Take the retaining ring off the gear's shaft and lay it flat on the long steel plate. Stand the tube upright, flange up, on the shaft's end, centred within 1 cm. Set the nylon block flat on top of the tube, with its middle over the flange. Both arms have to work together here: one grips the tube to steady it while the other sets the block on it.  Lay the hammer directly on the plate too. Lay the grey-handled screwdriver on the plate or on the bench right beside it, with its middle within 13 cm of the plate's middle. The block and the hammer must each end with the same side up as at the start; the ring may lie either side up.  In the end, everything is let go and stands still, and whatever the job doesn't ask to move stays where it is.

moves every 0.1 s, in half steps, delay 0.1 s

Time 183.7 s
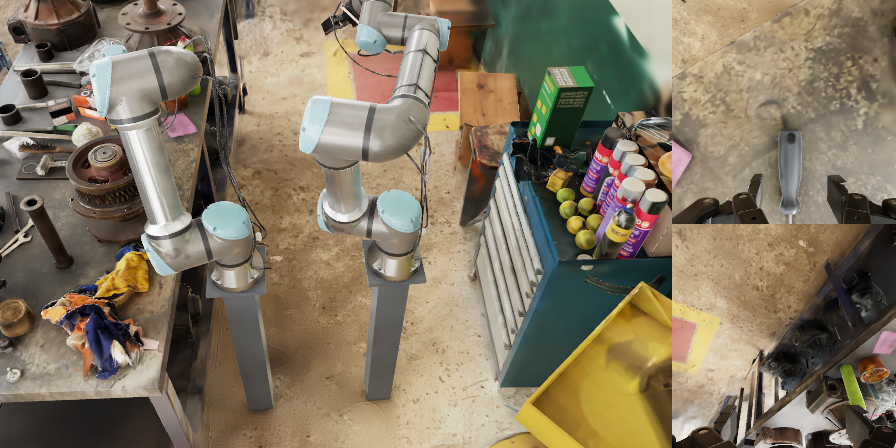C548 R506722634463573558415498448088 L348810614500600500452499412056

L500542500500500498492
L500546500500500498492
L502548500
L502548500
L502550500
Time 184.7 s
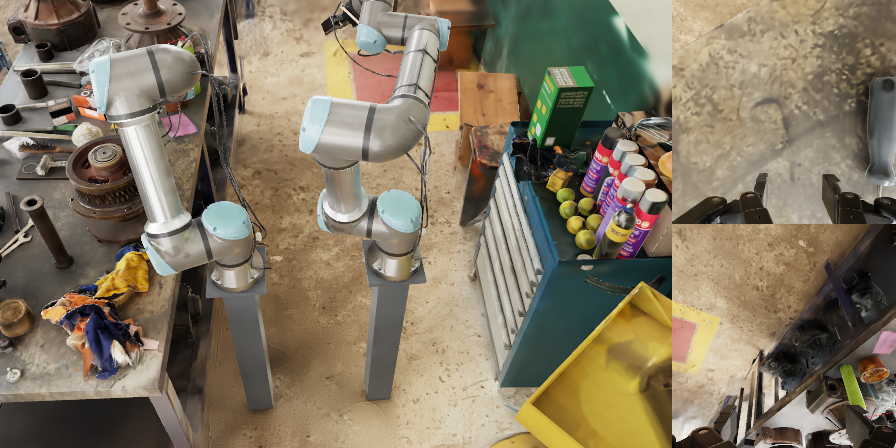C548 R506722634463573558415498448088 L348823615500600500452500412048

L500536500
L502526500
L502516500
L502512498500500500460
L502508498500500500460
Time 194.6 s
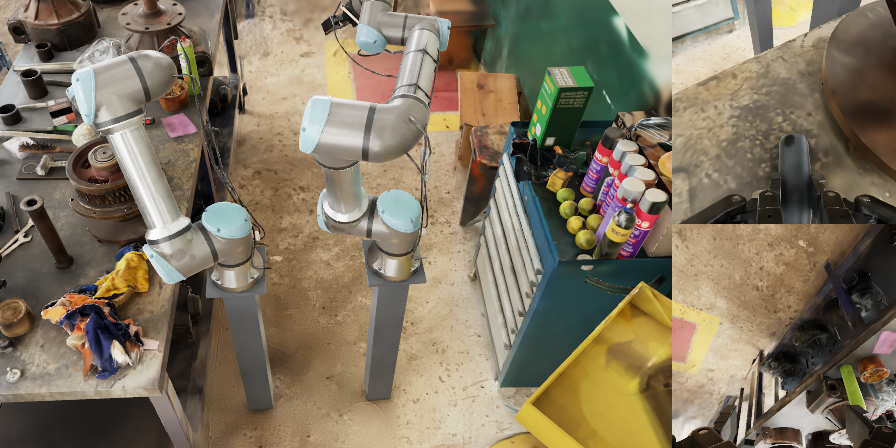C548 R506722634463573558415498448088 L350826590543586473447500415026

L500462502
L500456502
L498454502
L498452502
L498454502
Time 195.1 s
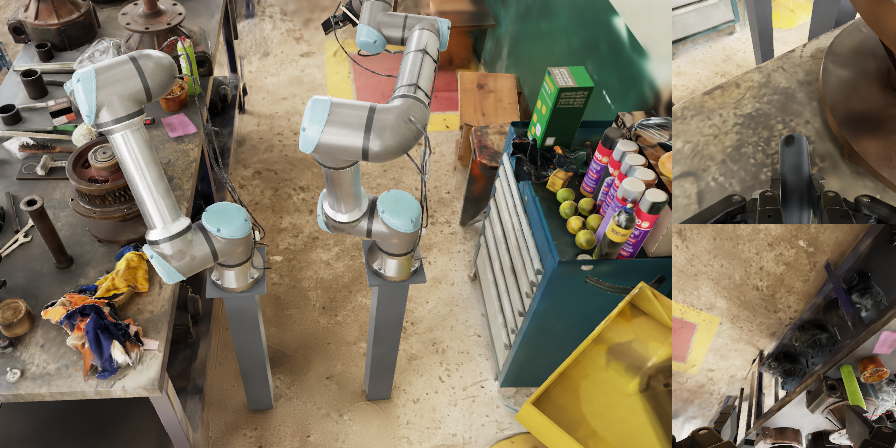C548 R506722634463573558415498448088 L350821590543586473447500415026

L498456502
L498466502
L498476502
L498484502
L500490502
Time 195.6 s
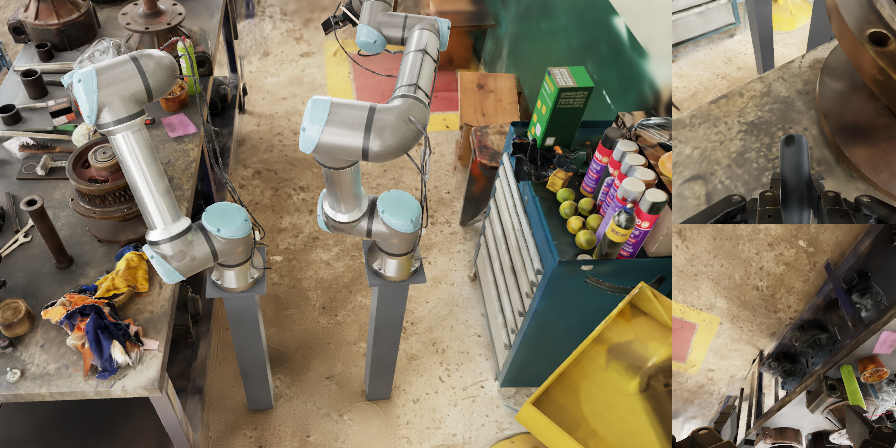C548 R506722634463573558415498448088 L350816590543586473447500415026

L500494500
hold
hold
hold
hold
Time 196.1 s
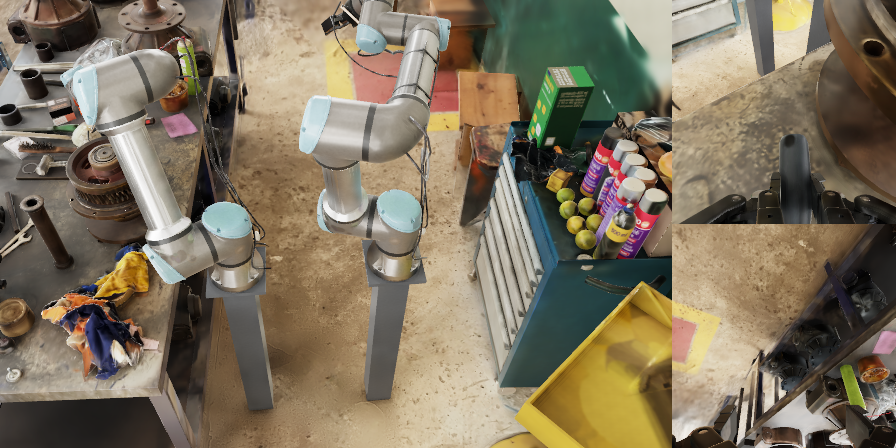C548 R506722634463573558415498448088 L350814590543586473447500415026

hold
L484502501500496500490
L440498505500484500490
L376496503500466500490
L306494494500448500490
L247494472500432500490
L289496471500444500490
L269500446500438500490
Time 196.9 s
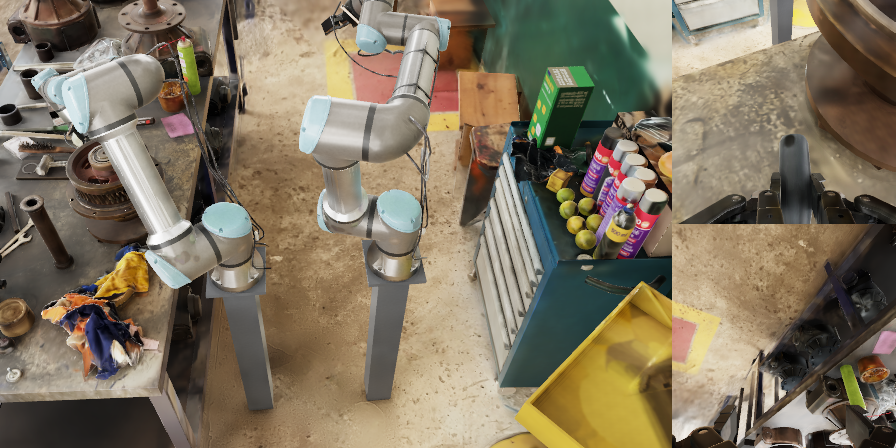C548 R506722634463573558415498448088 L330813590547587482464500407026

L270502426500438500490
L276504412500440500490
L314506416500450500490
L371506435500464498490
L422504458500478498490
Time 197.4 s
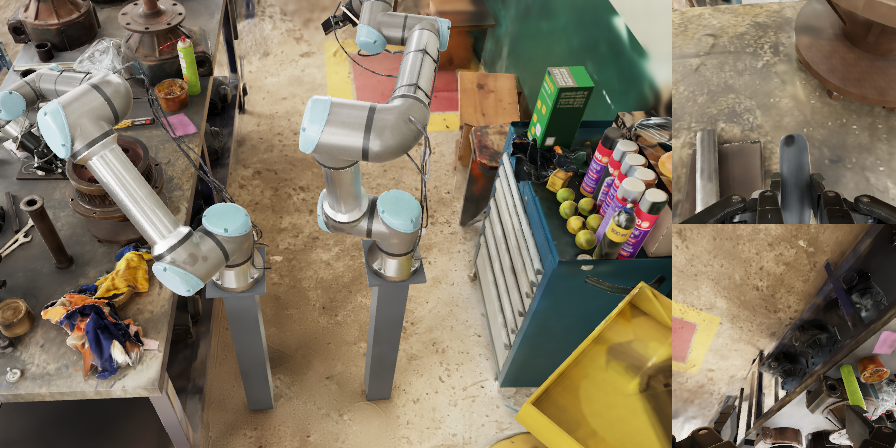C548 R506722634463573558415498448088 L297813581550587497493500400026

L459504476500488498490
L481504489
L492504494
L496502498
hold
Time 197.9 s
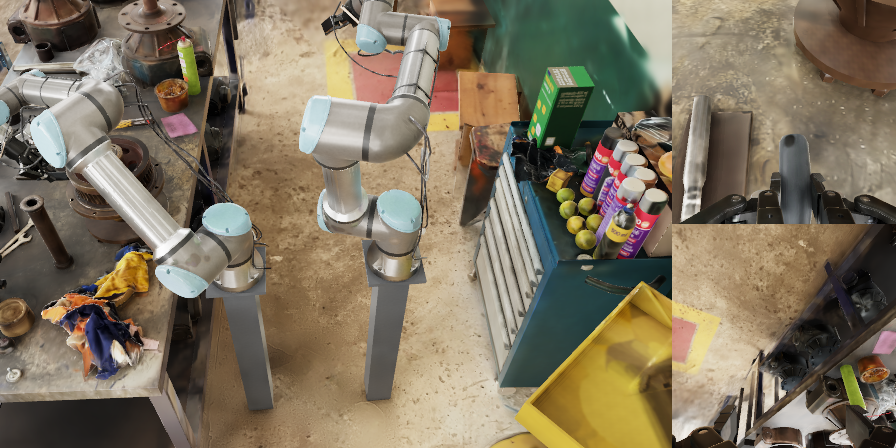C548 R506722634463573558415498448088 L290814577550586501501500400026

hold
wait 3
L502510500
L502520500
L502532500
L502540500
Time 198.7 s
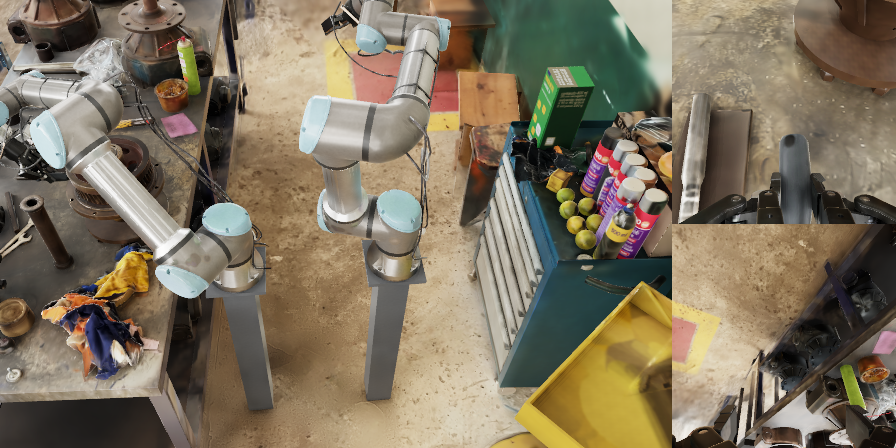C548 R506722634463573558415498448088 L289815576550586501501500400026

L500544500
L500544500
L500534500
L500534500
L502532500
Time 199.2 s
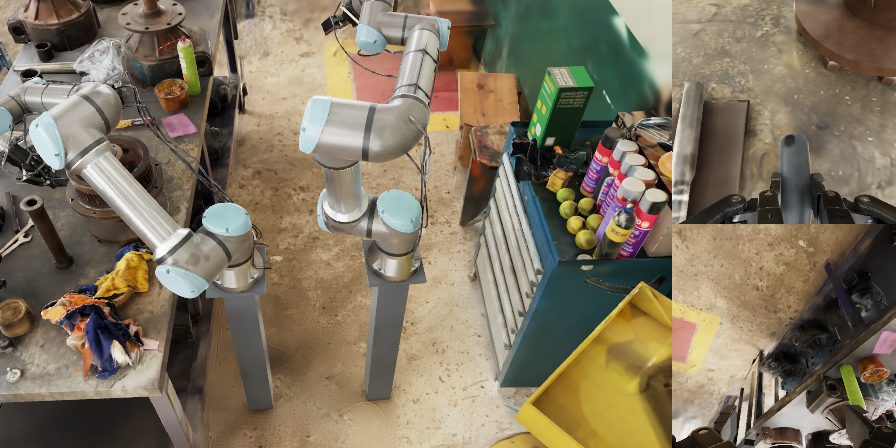C548 R506722634463573558415498448088 L289820576550586501501500400026

L502528500
L502526500
L502522500
L500516500
L500510500
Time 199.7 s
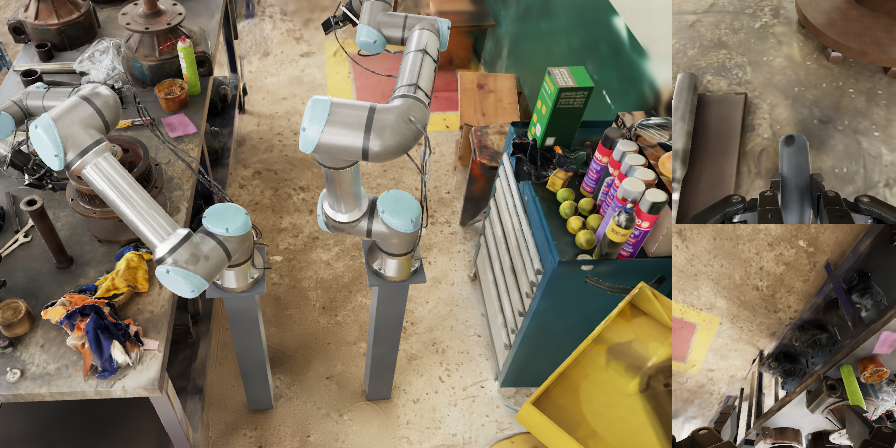C548 R506722634463573558415498448088 L289824576550586501501500400026

L500508500498500500522
L500506500498500500522
L500504500500500500522
L500502500500500500522
L500490500500502500521
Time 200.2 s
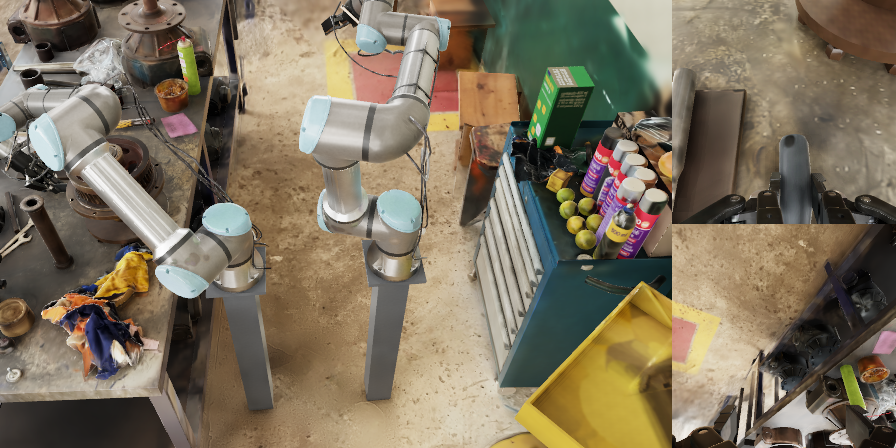C548 R506722634463573558415498448088 L289826576551586500501500400036

L500480500
L500468500500502500540
L500458500500500502540
L500454502500500502540
L500454502500500502540
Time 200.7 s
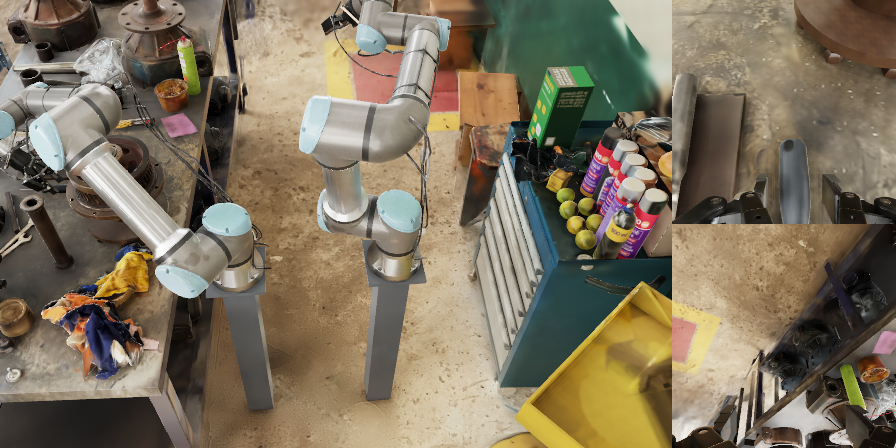C548 R506722634463573558415498448088 L290823576551586500500500400053

L500464502500500500529
L500474500500500500514
L498484500
L498488500
L498492500
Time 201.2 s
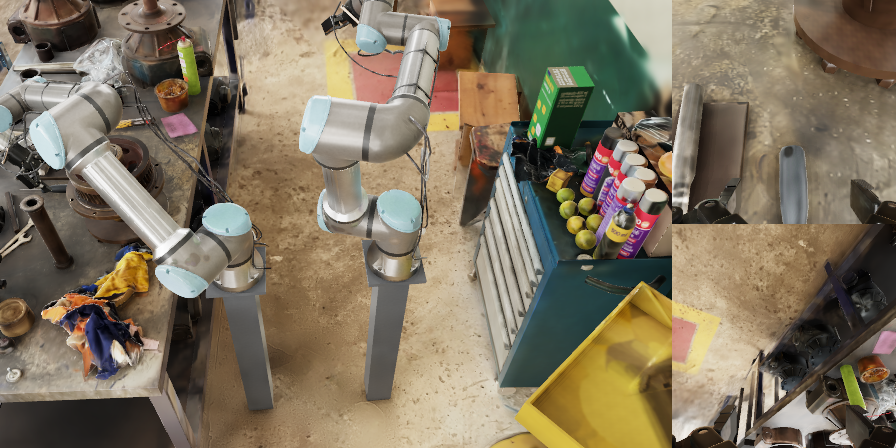C548 R506722634463573558415498448088 L290819576551586500500499400088

L500492500
L500494500
L500496500
hold
hold
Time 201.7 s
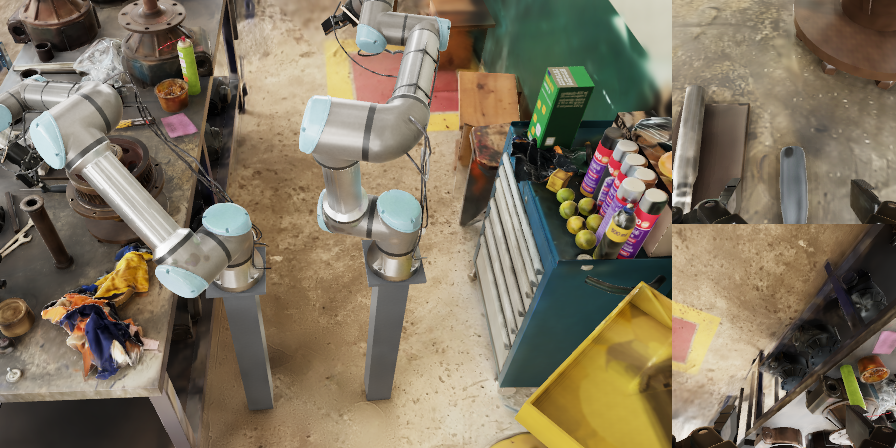C548 R506722634463573558415498448088 L289818577550586500500499400088

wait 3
L498490492502500502500
L496458466502500508500
L496410430503498516500
L498358382503498526500
L509314334504496536500
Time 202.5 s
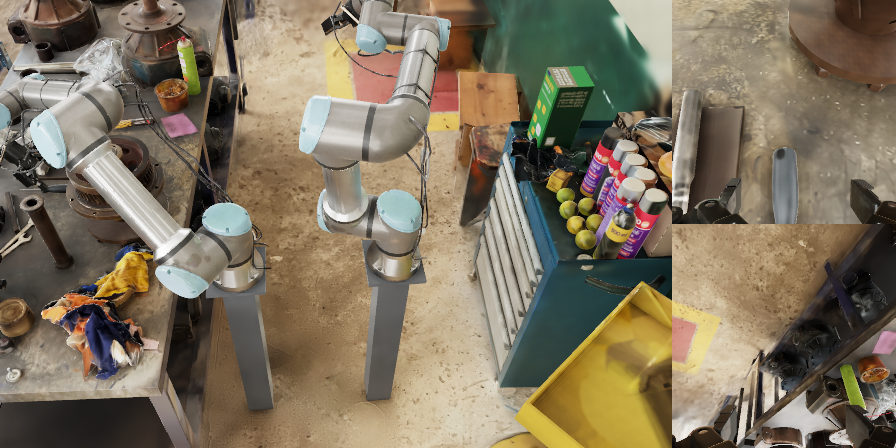C548 R506722634463573558415498448088 L289814573548588501501500400088

L512344358502498530500
L527326329502496536500
L549316304500496540500
L543354340498496534500
L564344315498494538500
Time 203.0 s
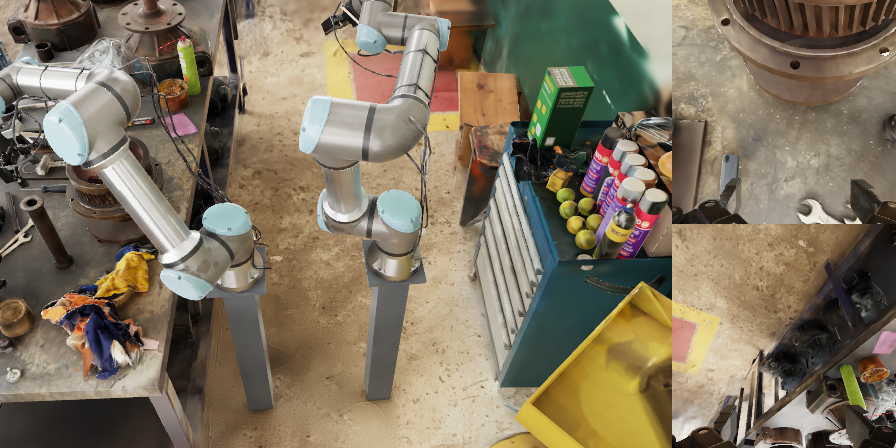C548 R506722634463573558415498448088 L292787549531595503502502400088

L583348304496492540500
L571384342496494532500
L583388334496494534500
L589402343494494534500
L588414353494494532500
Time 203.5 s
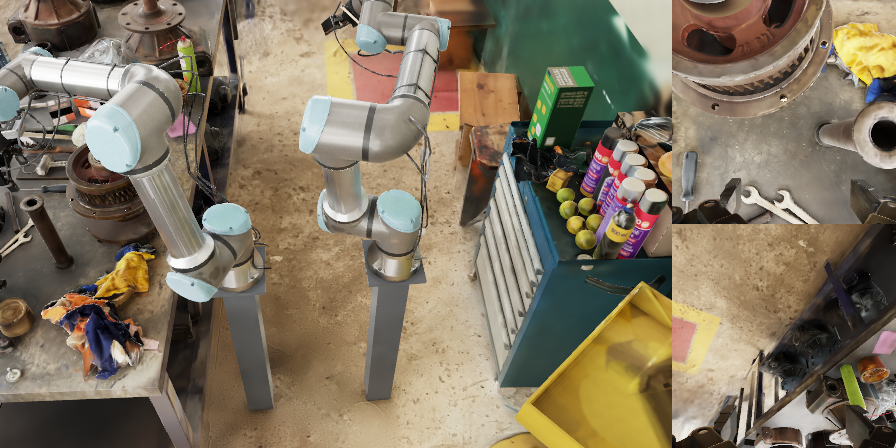C548 R506722634463573558415498448088 L302767523513599502505502400088

L575434380495494526500
L552458419497496518500
L533476452497496510500
L517488475
L509494488
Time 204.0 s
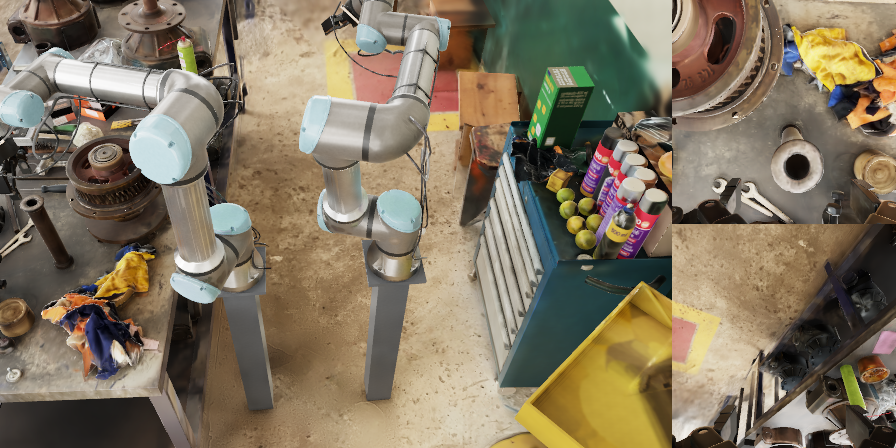C548 R506722634463573558415498448088 L312757507501600500508500400088

L502498494
hold
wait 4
L500512500
L500524502
L500534502500502500486
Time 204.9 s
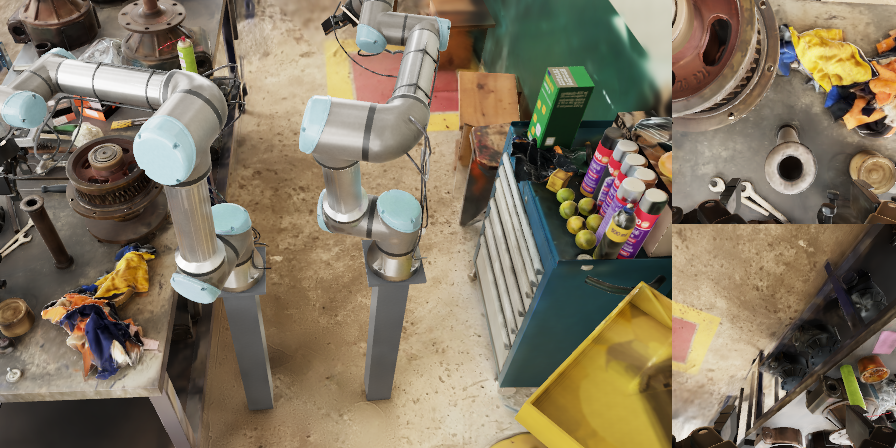C548 R506722634463573558415498448088 L313757505500600500508500400088

L500542502500502500486
L500536502500502500486
L500538502
L500540502500500500495
L500532502
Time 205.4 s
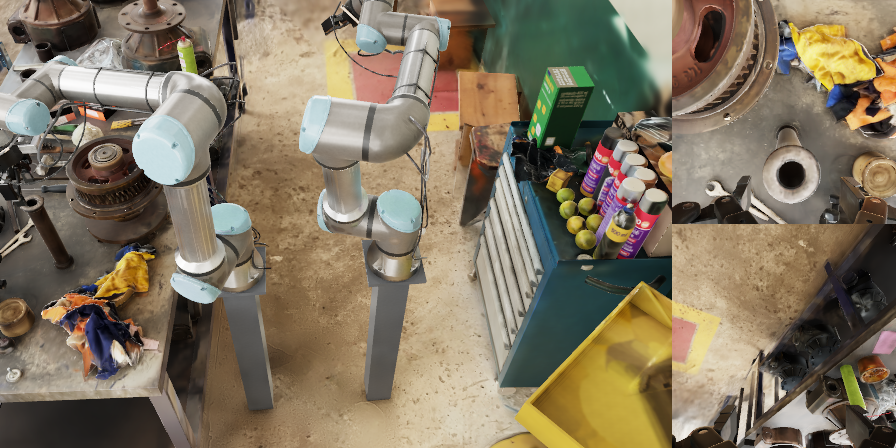C548 R506722634463573558415498448088 L313762505500600500508500400074

L500536502
L500536502
L500532502
L500534502
L500532502
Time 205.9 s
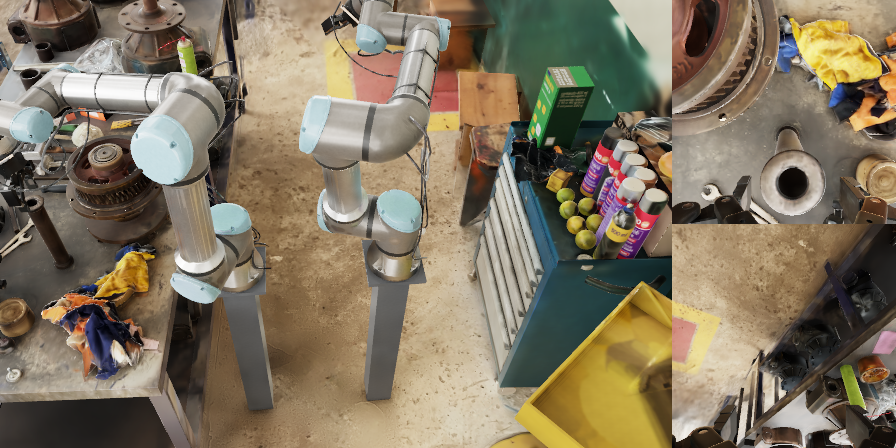C548 R506722634463573558415498448088 L313767505500600500508500400074

L500532502
L500530502
L500528502
L500522502
L500514502
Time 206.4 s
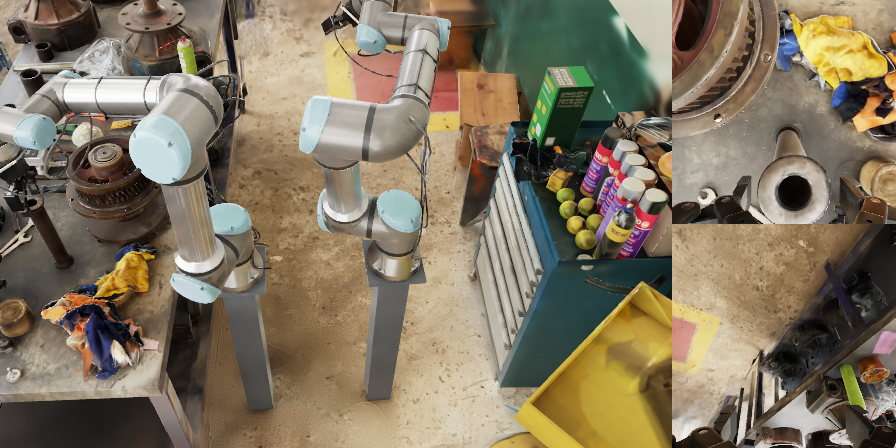C548 R506722634463573558415498448088 L313772505500600500508500400074

L500510502500500500460
L500506502500500500460
L500502502500500500460
L500498502
L500496502500502500460
